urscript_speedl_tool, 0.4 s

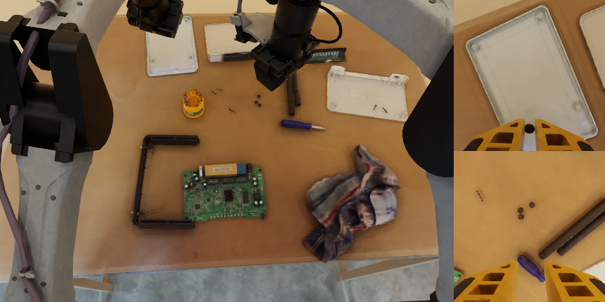R 103 470 384, -2 100 5, 71 -2 70, 21. L -120 491 527, 4 93 38, 96 6 -26, 7. Camera 562, 2 90 44, 100 -2 0

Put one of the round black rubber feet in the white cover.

speedl(in_tool([0.105, -0.090, 0.101, 0.05, -0.04, -0.73]), a=5) # right
rq_move(199) # right
speedl(in_tool([-0.035, 0.003, 0.070, 0.00, -0.08, 0.02]), a=5) # left
rq_move(252) # left
